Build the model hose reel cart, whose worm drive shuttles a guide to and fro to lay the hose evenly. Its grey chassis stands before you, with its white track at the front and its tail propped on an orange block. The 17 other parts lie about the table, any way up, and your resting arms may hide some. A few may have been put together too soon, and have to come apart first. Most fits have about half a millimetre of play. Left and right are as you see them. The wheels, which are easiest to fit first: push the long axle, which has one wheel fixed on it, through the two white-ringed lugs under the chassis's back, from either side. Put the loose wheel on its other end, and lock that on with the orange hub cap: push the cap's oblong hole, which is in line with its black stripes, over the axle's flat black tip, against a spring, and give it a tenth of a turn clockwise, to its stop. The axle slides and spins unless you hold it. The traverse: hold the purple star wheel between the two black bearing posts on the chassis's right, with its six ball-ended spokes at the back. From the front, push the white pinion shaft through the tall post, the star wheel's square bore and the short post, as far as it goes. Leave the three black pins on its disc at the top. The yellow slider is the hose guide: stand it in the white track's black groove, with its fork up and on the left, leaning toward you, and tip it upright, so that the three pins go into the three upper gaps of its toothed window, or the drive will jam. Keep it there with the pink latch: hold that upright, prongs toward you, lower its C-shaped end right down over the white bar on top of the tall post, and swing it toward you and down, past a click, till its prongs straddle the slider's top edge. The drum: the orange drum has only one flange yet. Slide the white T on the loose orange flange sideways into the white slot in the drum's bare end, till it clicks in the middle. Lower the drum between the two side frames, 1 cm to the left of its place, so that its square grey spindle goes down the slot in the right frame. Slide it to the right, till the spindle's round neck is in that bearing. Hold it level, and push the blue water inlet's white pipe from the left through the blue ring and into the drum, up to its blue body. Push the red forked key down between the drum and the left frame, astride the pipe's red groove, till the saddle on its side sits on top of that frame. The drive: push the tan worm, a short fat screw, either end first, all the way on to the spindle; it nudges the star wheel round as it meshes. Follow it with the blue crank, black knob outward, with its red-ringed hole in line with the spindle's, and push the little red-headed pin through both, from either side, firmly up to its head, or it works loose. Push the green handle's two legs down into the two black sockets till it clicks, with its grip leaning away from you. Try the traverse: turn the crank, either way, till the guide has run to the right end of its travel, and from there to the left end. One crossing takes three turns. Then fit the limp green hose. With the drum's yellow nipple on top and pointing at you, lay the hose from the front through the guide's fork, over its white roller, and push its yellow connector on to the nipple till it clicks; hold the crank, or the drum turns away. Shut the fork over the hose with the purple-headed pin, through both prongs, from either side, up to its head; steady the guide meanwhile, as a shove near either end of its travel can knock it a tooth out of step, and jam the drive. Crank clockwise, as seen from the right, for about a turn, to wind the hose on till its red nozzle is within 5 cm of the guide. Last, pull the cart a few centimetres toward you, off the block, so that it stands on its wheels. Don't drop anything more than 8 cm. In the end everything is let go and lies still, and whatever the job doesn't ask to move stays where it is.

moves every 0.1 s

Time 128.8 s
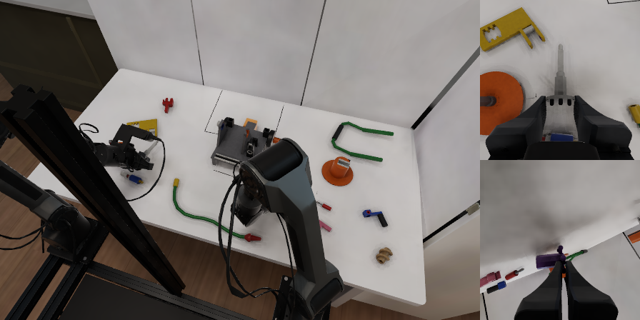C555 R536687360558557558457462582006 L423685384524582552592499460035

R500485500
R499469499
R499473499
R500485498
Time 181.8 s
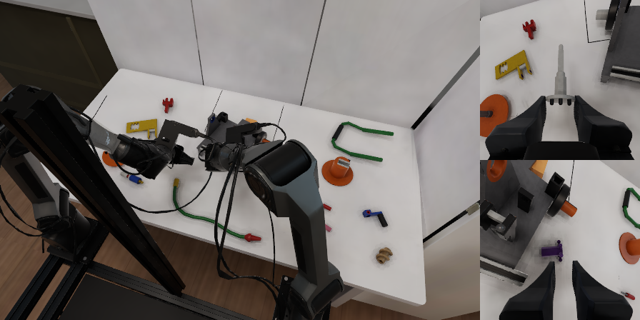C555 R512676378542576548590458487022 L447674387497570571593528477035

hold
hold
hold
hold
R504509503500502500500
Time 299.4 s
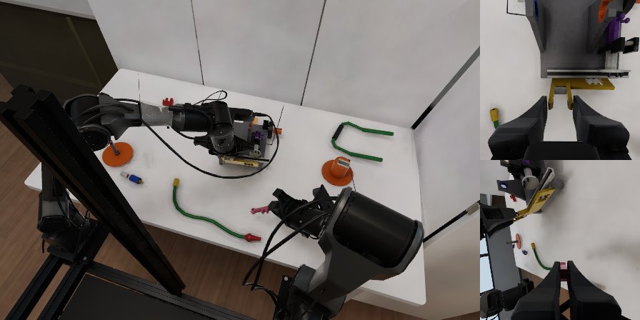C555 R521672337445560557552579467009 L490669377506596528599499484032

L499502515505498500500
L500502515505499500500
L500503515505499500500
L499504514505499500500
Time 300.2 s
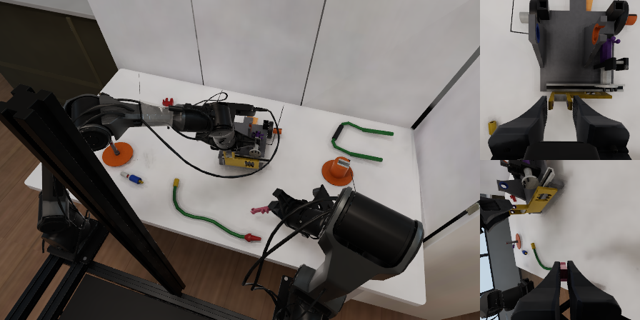C555 R521672337445560557552579467009 L492668382508593537599498484032

L497508508
L496508506
L496508505
L496508505
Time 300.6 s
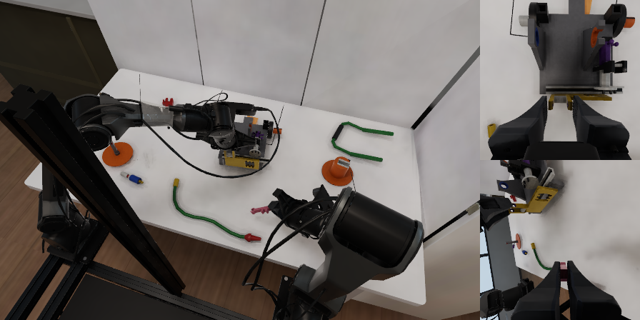C555 R521672337445560557552579467009 L492668383508592538599498483032

L495508504
L496507504
L496505502
L497503501
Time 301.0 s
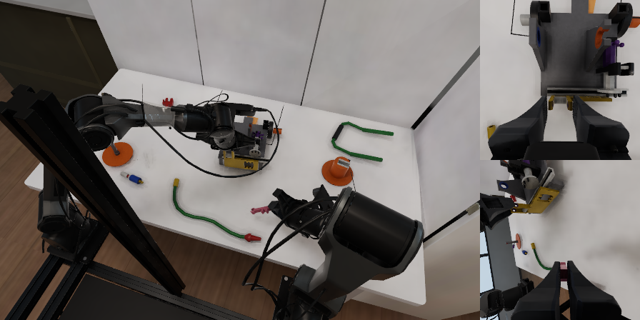C555 R521672337445560557552579467009 L491670384507592538599499485032

L498502501
L498501500
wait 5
L500502498
L501504496
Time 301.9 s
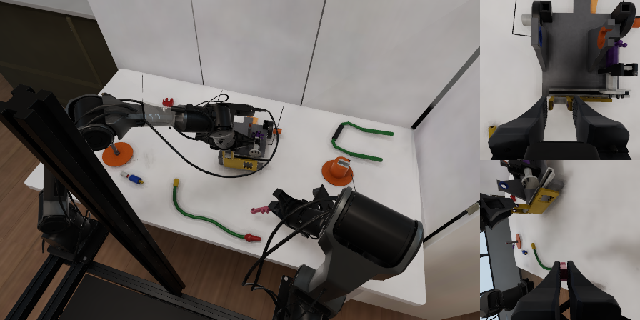C555 R521672337445560557552579467009 L491670384506592538599500485032

L501506497
L502506498
L502507498
L502508498
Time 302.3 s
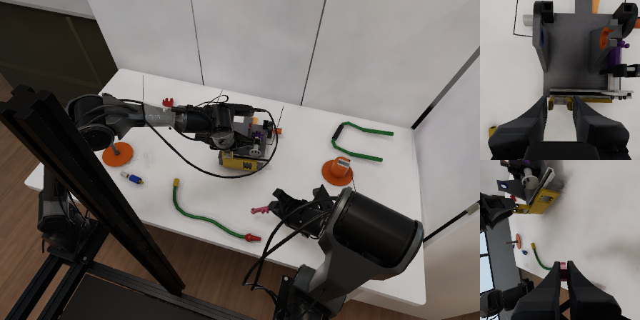C555 R521672337445560557552579467009 L490670384506592538599500485032

L502508497
L502508497
L502508496
L502508496
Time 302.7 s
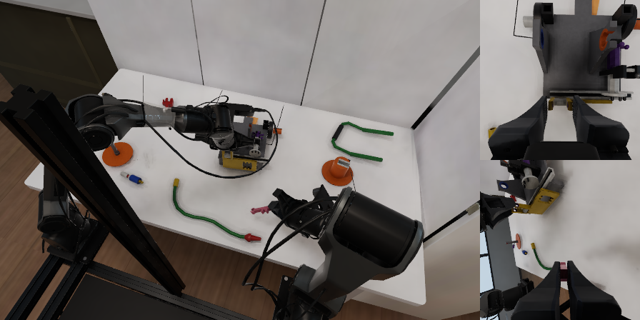C555 R521672337445560557552579467009 L491671385506592539599500485032

L502508496
L502507496
L502507496
L502507496
L501509496
L501511496
L501513496
L501515496
L501517496
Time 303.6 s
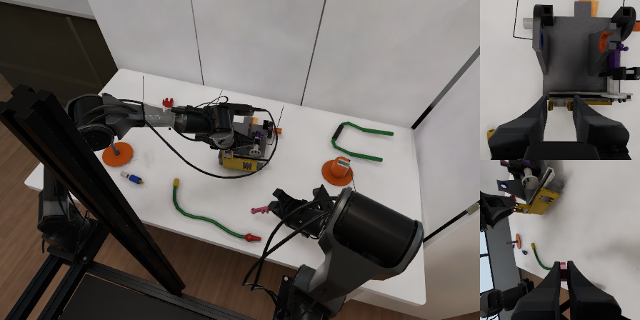C555 R521672337445560557552579467009 L491671385507591540599499485032

L501520496
L501521495
L500522494497500501500
L500521493497500502500
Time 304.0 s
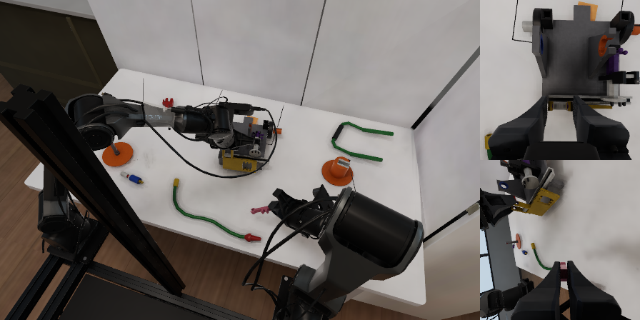C555 R521672337445560557552579467009 L491671387508591541599498485032

L500521492497500502500
L499520491496500502500
L499520490496500502500
L499520490496500503500
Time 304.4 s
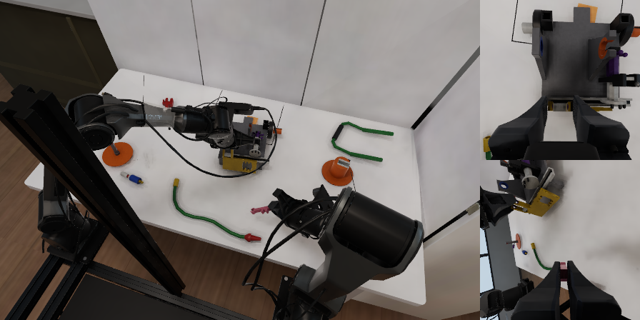C555 R521672337445560557552579467009 L491671387509590542599497485032

L499520489496500503500
L499520489496500503500
L499519489496500503500
L499519488496501503500
L499519488496500503500
L499512492497500502500
L500505495498501501500
L500502497499501501500
L500499499500501500500
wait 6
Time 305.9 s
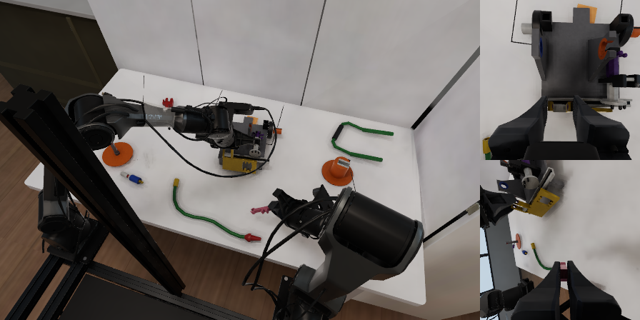C555 R521672337445560557552579467009 L491671388509590542599497485032

L500498501499499500500
L500495503500497499500
L500495501
L500495498
L500495495
L500496492
L499499492
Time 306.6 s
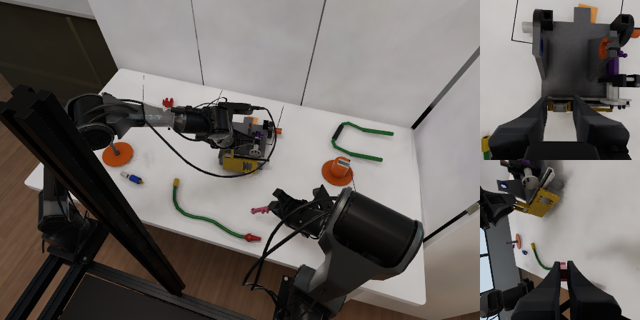C555 R521672337445560557552579467009 L491671387509590542599496486032

L500502493
L501501498
L502499502
L503499503
